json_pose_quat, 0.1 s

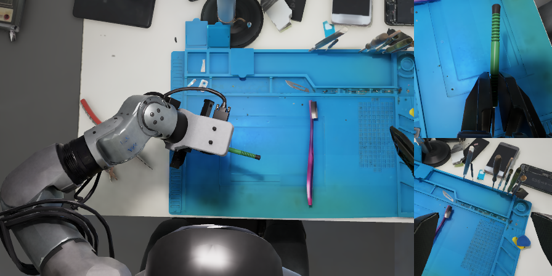R 240 -272 201, 73 34 -60, 40 -92 -4, 82. L 203 9 73, -21 -65 -73, -97 26 5, 7. Camera 154 10 865, 8 3 -100, 4 -100 -3
{"right": {"position": [0.240, -0.272, 0.201], "rotation": [0.107, -0.877, -0.172, -0.435], "gripper": 0.082}, "left": {"position": [0.203, 0.009, 0.073], "rotation": [0.302, 0.575, -0.732, 0.206], "gripper": 0.007}}

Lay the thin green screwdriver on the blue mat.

{"left": {"position": [0.194, -0.014, 0.065], "rotation": [0.295, 0.380, -0.869, 0.116], "gripper": 0.000}}
